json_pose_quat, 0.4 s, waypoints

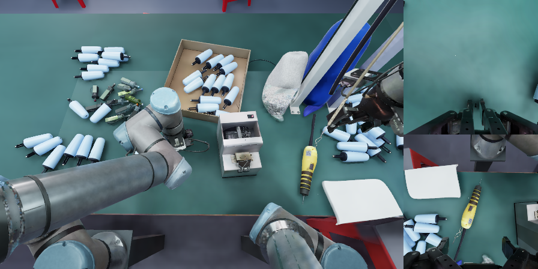R 339 -390 261, 0 1 -100, 0 100 1, 87. L 391 103 13, 0 0 -100, -32 95 0, 14. Camera 86 0 757, 43 1 -90, 1 -100 -1
{"right": {"position": [0.339, -0.390, 0.261], "rotation": [0.001, 0.000, 1.000, 0.003], "gripper": 0.087}, "left": {"position": [0.391, 0.103, 0.013], "rotation": [0.000, -0.164, 0.987, 0.002], "gripper": 0.014}}

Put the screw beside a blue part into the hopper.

{"left": {"position": [0.391, 0.102, 0.029], "rotation": [0.000, -0.175, 0.984, 0.002], "gripper": 0.000}}
